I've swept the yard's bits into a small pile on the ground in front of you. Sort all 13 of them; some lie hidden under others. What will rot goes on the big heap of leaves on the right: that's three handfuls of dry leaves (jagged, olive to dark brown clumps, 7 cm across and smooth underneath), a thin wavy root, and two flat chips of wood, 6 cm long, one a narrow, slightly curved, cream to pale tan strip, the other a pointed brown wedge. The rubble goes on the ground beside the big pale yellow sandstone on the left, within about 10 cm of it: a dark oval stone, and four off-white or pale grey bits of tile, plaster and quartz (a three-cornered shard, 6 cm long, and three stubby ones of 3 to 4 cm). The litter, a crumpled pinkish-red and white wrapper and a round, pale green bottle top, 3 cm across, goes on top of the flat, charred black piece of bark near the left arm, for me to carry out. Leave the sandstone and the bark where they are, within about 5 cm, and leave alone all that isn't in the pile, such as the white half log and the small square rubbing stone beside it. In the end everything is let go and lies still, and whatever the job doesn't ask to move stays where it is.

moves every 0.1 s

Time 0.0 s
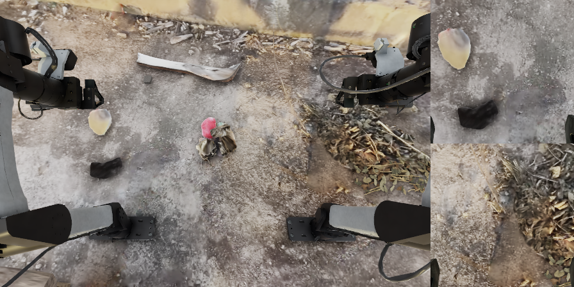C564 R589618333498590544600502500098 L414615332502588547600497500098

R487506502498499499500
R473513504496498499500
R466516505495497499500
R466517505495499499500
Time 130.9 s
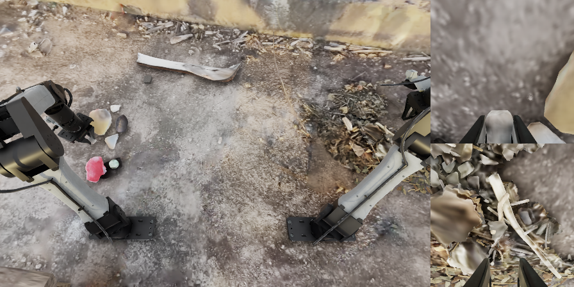C564 R655657344501600501599498515022 L382682339501600497543502590021

L494510503503501501500
L494507504503501501500
L494506504503501501500
L495507503
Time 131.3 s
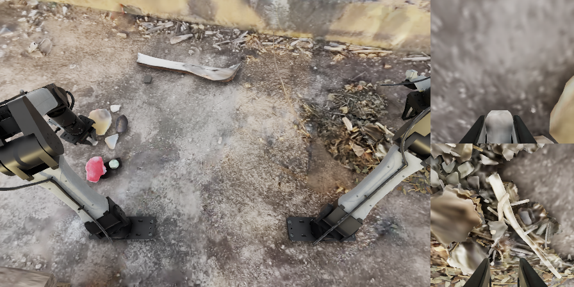C564 R655657344501600501599498515022 L381685339501600498543502590021

L496507502
L496506502
L495505502
L495503502
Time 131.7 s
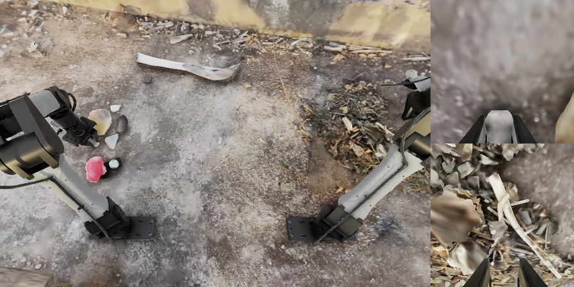C564 R655657344501600501599498515022 L381688339501600498543502590021

L496501502
L496499502
L496499502
L496499501
L496499501
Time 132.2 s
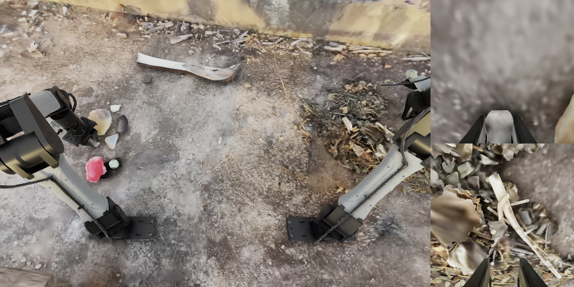C564 R655657344501600501599498515022 L381688340501600498544501590021

L496499501
L497499500
hold
hold
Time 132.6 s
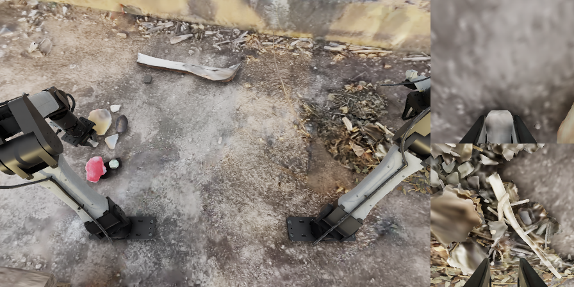C564 R655657344501600501599498515022 L380688340500600499544501590021

hold
hold
hold
L501498501
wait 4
L500499500501499500516
L500499500501500500516
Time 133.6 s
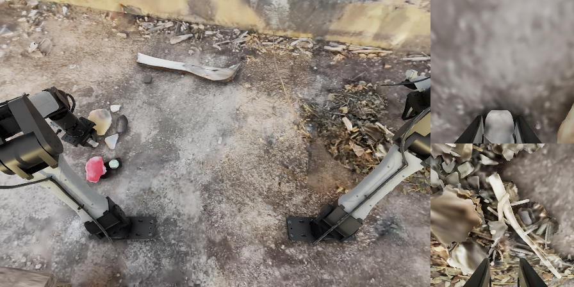C564 R655657344501600501599498515022 L380688340500600499544501590030

L500499500500500500511
L500498501
L499498501
L499498501
L499498501
L499498501
L499478501
L499458501
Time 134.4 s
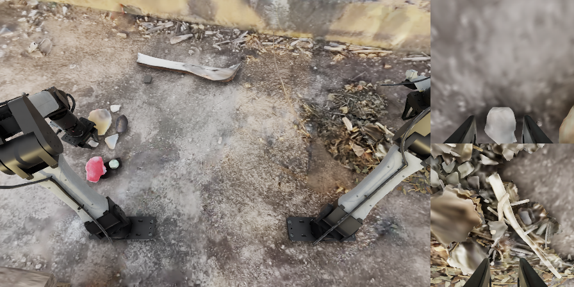C564 R655657344501600501599498515022 L380686339501600498544501590035

L502439502
L506430500
L526442494499506499500
L545457490496512498500
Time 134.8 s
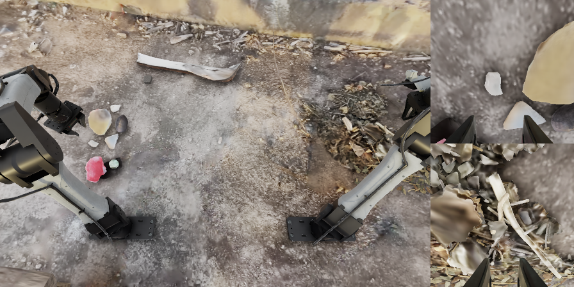C564 R655657344501600501599498515022 L381666342498600504546498589035

L556479490495515497500
L556491494495516498500
L549500494496514498500
L546505493496514499500
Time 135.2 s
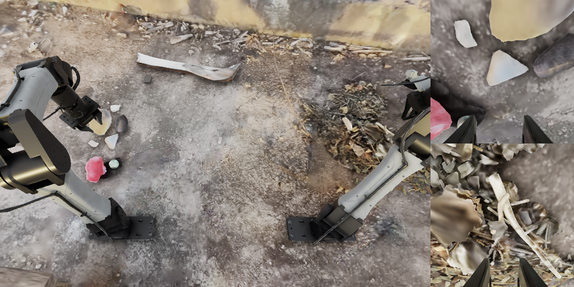C564 R655657344501600501599498515022 L398661341500600501561499579035

L546505495498514499500
L545503497499513500500
L545502499500513500500
L544502500500513500500
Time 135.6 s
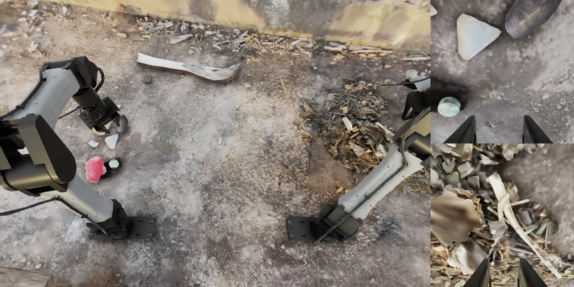C564 R655657344501600501599498515022 L413662340501600500574500568035

L543503500500512500500
L544504500500512500500
L544504500500512500500
L544504500500512500500
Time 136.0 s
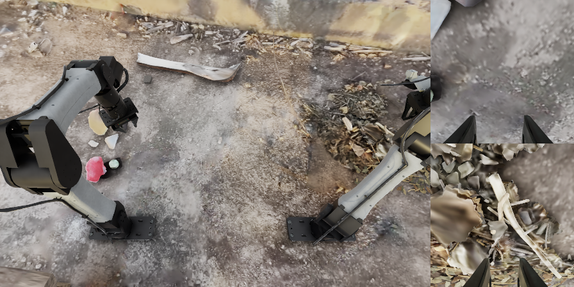C564 R655657344501600501599498515022 L427662340500600499583500555035

L544504501501512500500
L544504501501512500500
L543504502500511500500
L544505504500511500500
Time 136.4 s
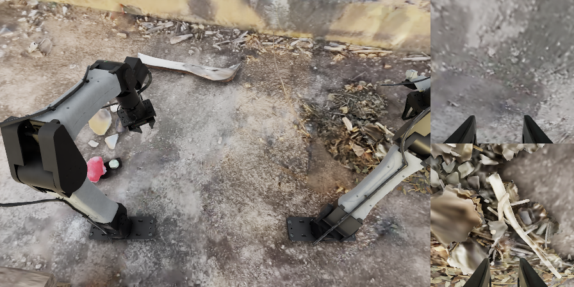C564 R655657344501600501599498515022 L441662340501600500591499542035

L545505506500512500500
L545506505499512500500
L545506504499512500500
L546506503499512501500
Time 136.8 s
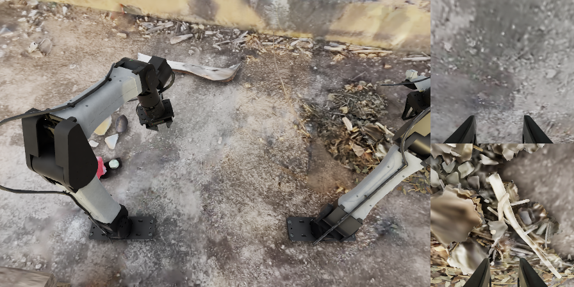C564 R655657344501600501599498515022 L456662341501600501596499527035

L545507502499512501500
L545507501498512501500
L544507501498513501500
L543507500498512501500
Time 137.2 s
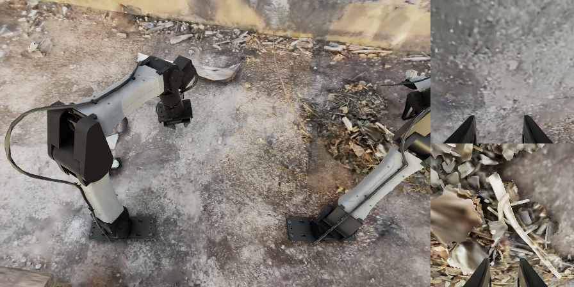C564 R655657344501600501599498515022 L469662342502600502599498515035

L544508499498513502500
L545508498498514502500
L544509498498515502500
L541509498498514502500
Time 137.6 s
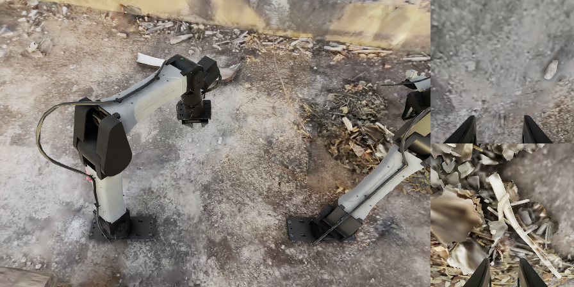C564 R655657344501600501599498515022 L485662342503600503600497499035

L535509498497513503500
L530509498497512503500
L524510496497510503500
L519510495497509503500
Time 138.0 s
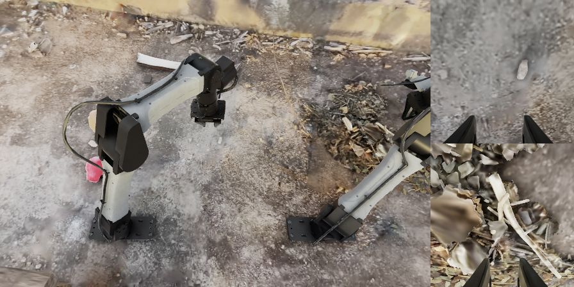C564 R655657344501600501599498515022 L495662343503600502599497489035

L513509495497507503500
L512509496498506503500
L511510496498505503500
L512511497498505503500
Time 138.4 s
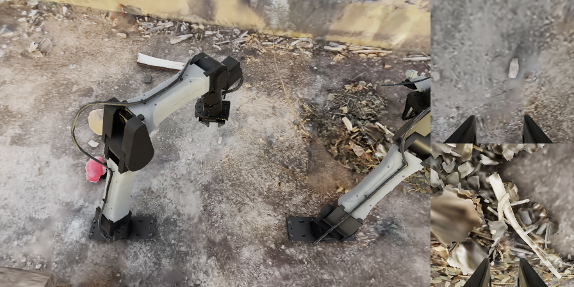C564 R655657344501600501599498515022 L498662343503600502599498485035

L513511497498505503500
L512511497498505503500
L512511497498505503500
L509511497498505503500
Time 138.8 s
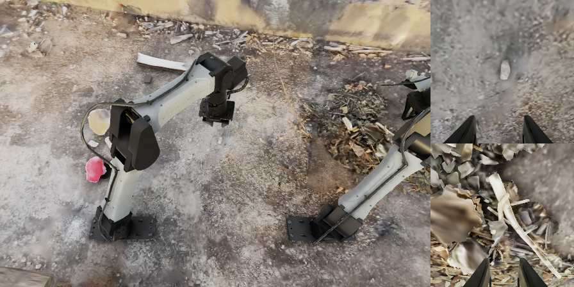C564 R655657344501600501599498515022 L501662343503600502598498482035

L506511497498504503500
L503511496498503503500
L503511497498502503500
L504511497498502503500
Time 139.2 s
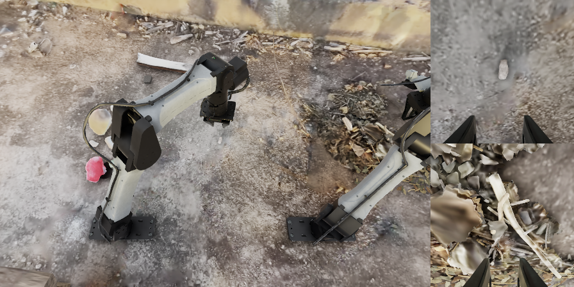C564 R655657344501600501599498515022 L501662343502600501598498481035

L504510497498502502500
L503509498499502502500
L501505498
L500502500
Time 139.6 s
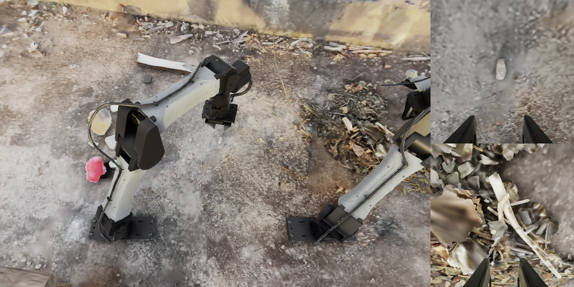C564 R655657344501600501599498515022 L502664342501600500598499479035

L499502501
L499502501
L499502501
L499502501
L499502501
L499502501
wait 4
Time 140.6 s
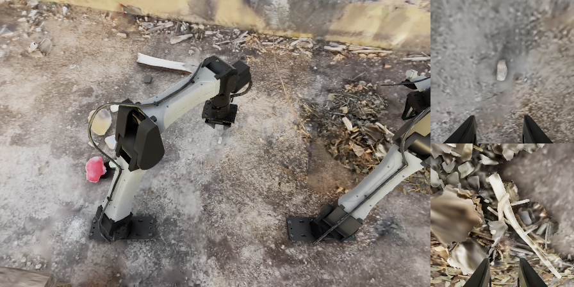C564 R655657344501600501599498515022 L502665342500600500598500479035

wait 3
L500515499
L500530499499500500500
L501532499
L506527504
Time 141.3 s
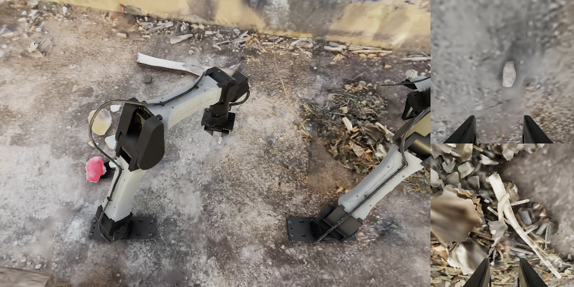C564 R655657344501600501599498515022 L500675340497600497598502479035

L508522506503500496500
L507522505502501497500
L506520504502501497500
L506516504
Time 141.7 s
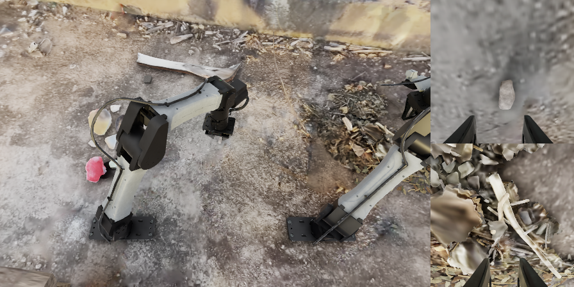C564 R655657344501600501599498515022 L501682341498600498598501478035

L505512503
L506508503
L505507503
L503508501
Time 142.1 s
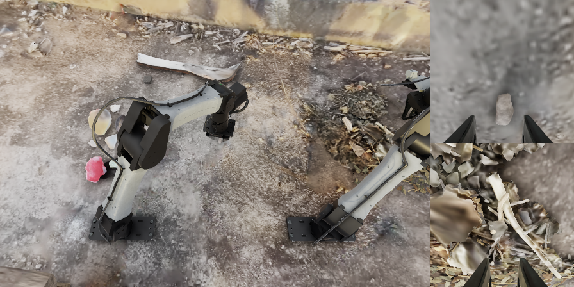C564 R655657344501600501599498515022 L502686341499600499598500478035

L503509500
L502507500
L503505501
L503504500
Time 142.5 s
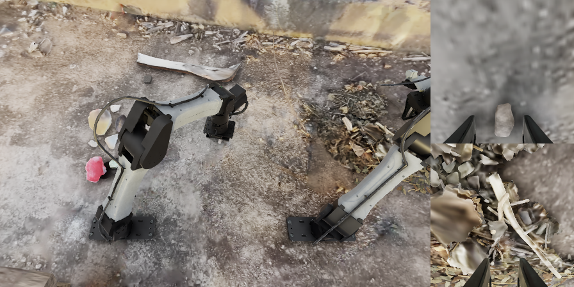C564 R655657344501600501599498515022 L502688341500600500598500478035

L502503500
L501502499
L502501499499500500494
L502501499499500500494
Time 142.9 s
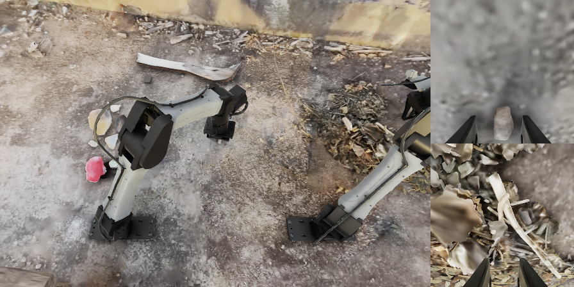C564 R655657344501600501599498515022 L502688342500600500598500478032

L501501499499500500488
L501501499499500500488
L500501499499500500488
L500501499499500500489
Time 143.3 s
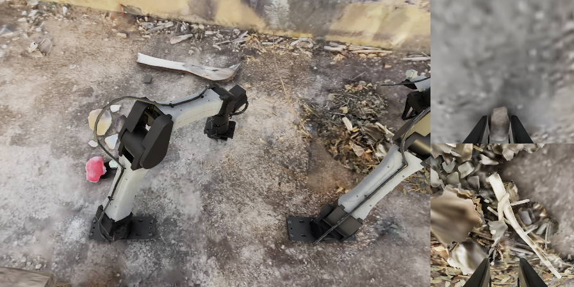C564 R655657344501600501599498515022 L502688342501600499598499478015

L500500499500500501491
L499500500500500501492
L499501500500500501495
L499500500500500501495
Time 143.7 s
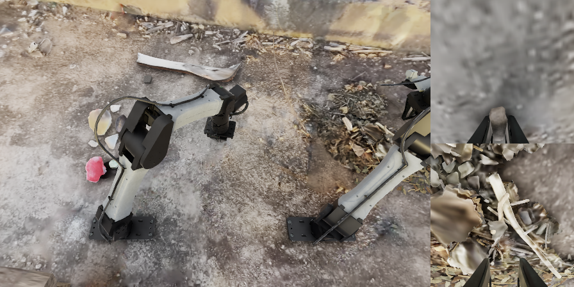C564 R655657344501600501599498515022 L502688342500600499598499478013

L499500500500500500504
hold
hold
hold
L497481500
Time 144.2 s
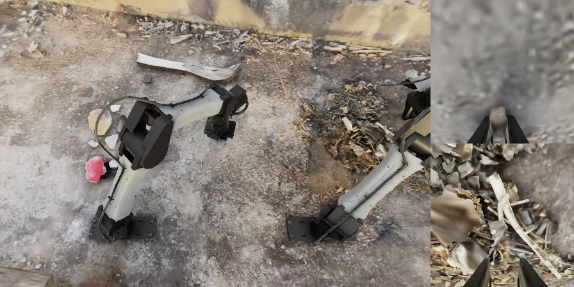C564 R655657344501600501599498515022 L502688341500600499598500478013

L495462500
L479452501500498500500
L465446504502496498500
L453454503502494498500
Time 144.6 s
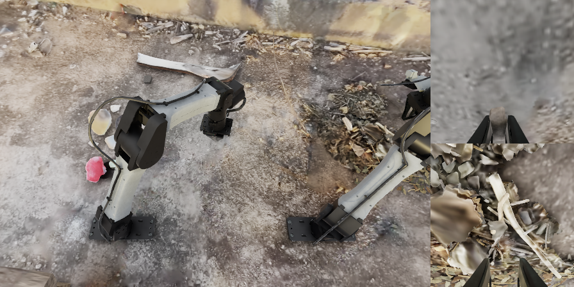C564 R655657344501600501599498515022 L499683340497600497598502478013

L448463505503493497500
L453474505503494497500
L457482503503495497500
L460484506505496496500
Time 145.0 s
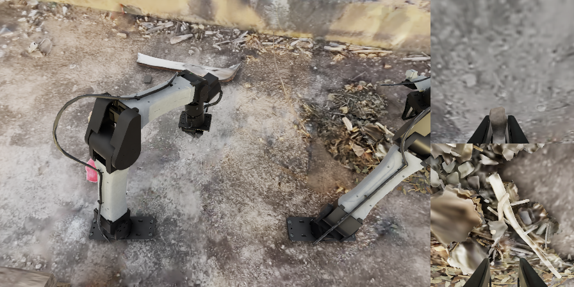C564 R655657344501600501599498515022 L479677340495600493599504487013

L462482508506496495500
L462480510507496495500
L461480511507496495500
L461482509507496495500
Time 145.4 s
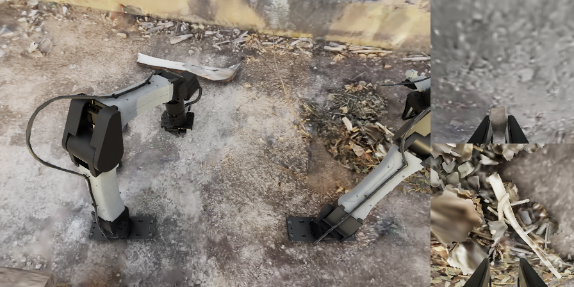C564 R655657344501600501599498515022 L465676341496600493600503493013

L460484509507496496500
L460484508507496496500
L461484509507496496500
L460484508507496497500
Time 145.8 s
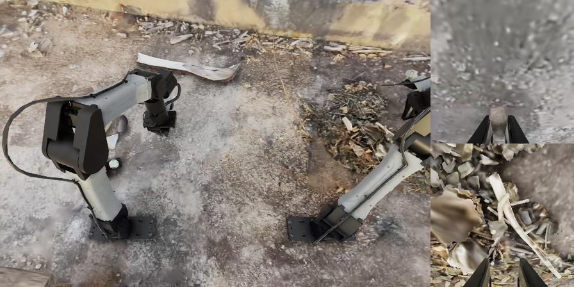C564 R655657344501600501599498515022 L451676342498600493600502500013

L459484508507496497500
L460485507507497497500
L459485507507497497500
L458486507507497498500
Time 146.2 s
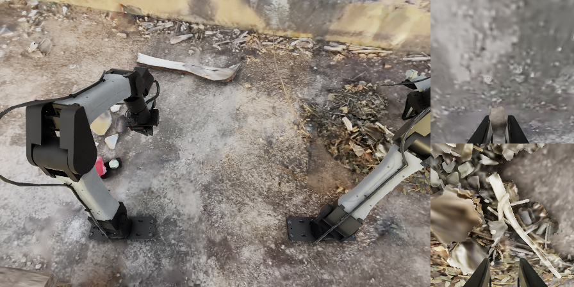C564 R655657344501600501599498515022 L437675342499600493600502506013

L459486507507497498500
L459486507507497498500
L458485507507497499500
L459485507507497499500
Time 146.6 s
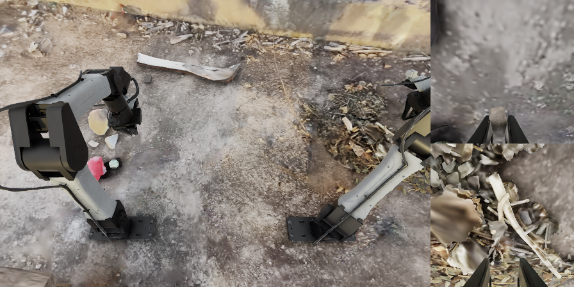C564 R655657344501600501599498515022 L422675343500600493599501512013

L458485507507497499500
L457485508507497499500
L457484509507497500500
L457484511507497500500
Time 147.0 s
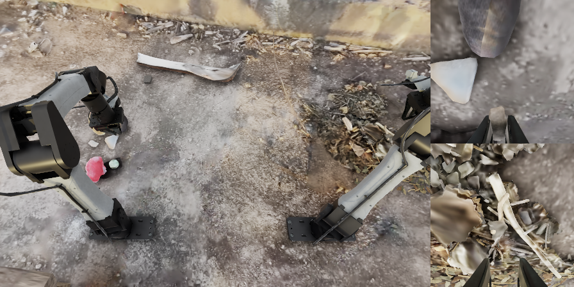C564 R655657344501600501599498515022 L408674343500600495598501519013

L457487510506497500500
L458490508504497500500
L457491506504497500500
L456490506504497500500
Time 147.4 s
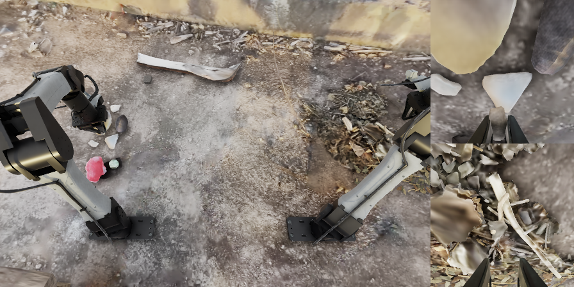C564 R655657344501600501599498515022 L394673344500600496597501524013

L456489506504497500500
L456489507504497500500
L456490506504497500500
L457491505504496500500
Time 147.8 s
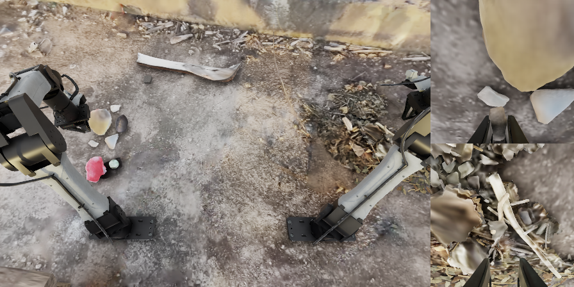C564 R655657344501600501599498515022 L379673345501600497596500529013

L462502505504497500500
L467511505503497500500
L474516505503498500500
L479510508505499501500
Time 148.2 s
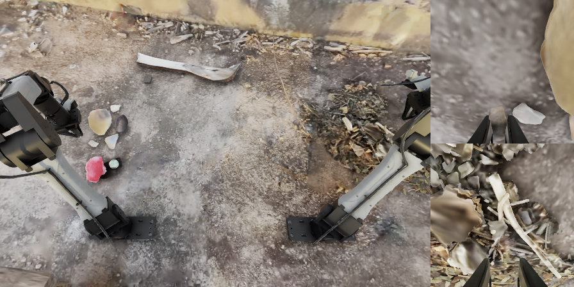C564 R655657344501600501599498515022 L371679344503600494594499533013

L484506510507499503500
L488504512508500503500
L492507510507500502500
L494509506505500501500
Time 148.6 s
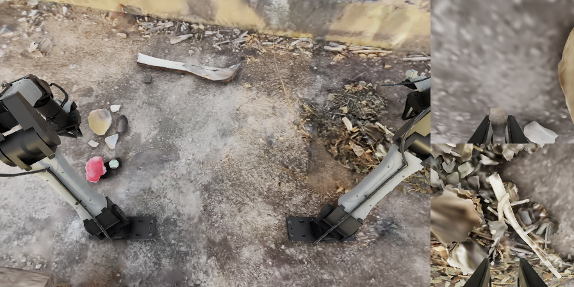C564 R655657344501600501599498515022 L368682345501600496595500533013

L495508505504499501500
L495506505504499501500
L495505505505499501500
L495505504504499501500
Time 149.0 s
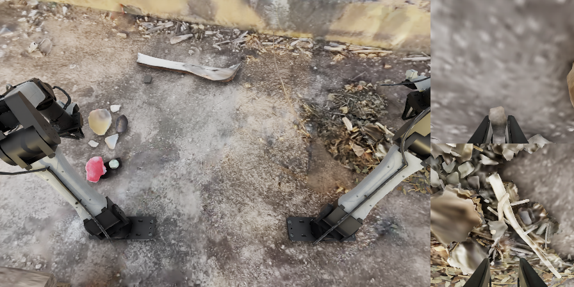C564 R655657344501600501599498515022 L368686345501600496595500532013

L495503504504499501500
L495502505504499501500
L496502504504499501500
L496500504504499501500
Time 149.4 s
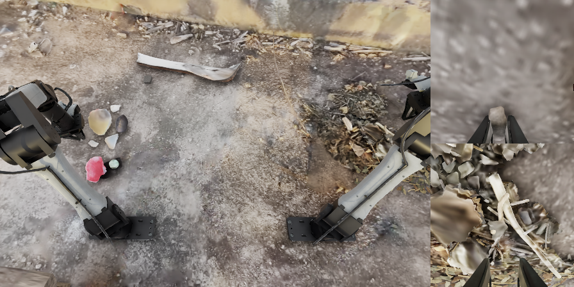C564 R655657344502600501599498515022 L368688345501600496595500532013

L496499503504499500500
L496497504504499500500
L496497504504499500500
L496497503504499500500
L496497504504499500500
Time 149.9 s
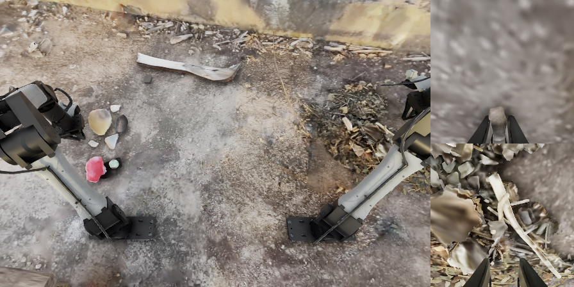C564 R655657344502600501599498515022 L367689345501600497595500533013

L497497503503499500500
L499496503
L501496503
L501496502
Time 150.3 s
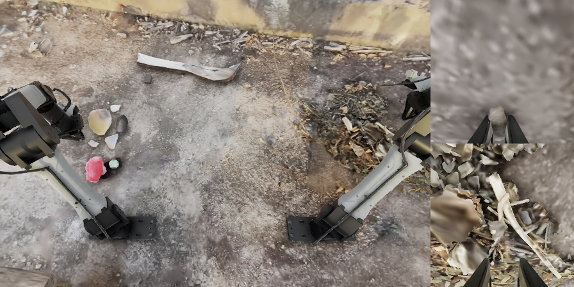C564 R655657344502600501599498515022 L367689346500600498594500533013

L501497502
L501496502
L500496501
L500497501
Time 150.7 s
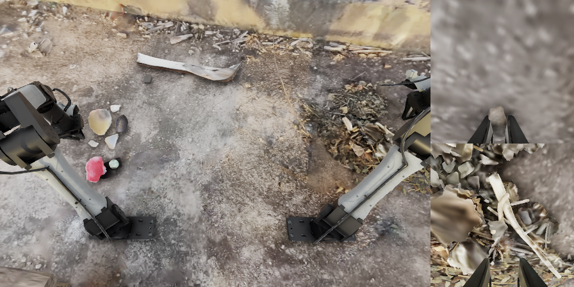C564 R655657344502600501599498515022 L367688346501600499594500533013

L500497501
L500497501
L500497501
L500497501
L500497501
L500497500
L500498500
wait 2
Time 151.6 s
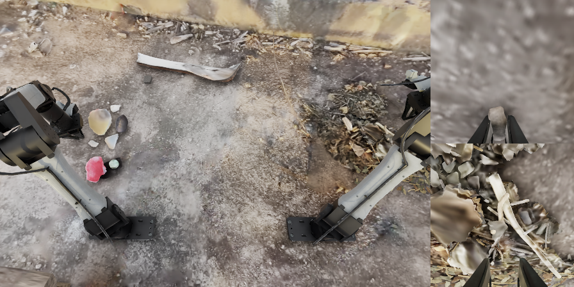C564 R655657344502600501599498515022 L367688346501600499594500533013

hold
hold
L500501500500500500516
L500501500500500500516
L500501500500500500511
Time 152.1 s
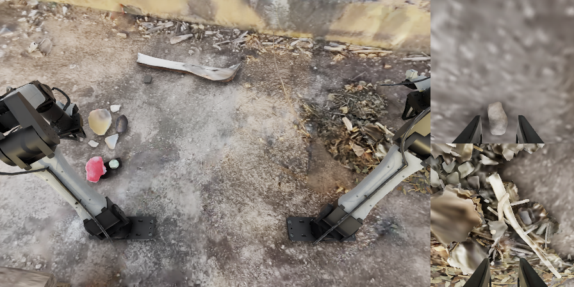C564 R655657344502600501599498515022 L367688346501600499594500533027

hold
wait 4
L500482500
L500463500
L500443500
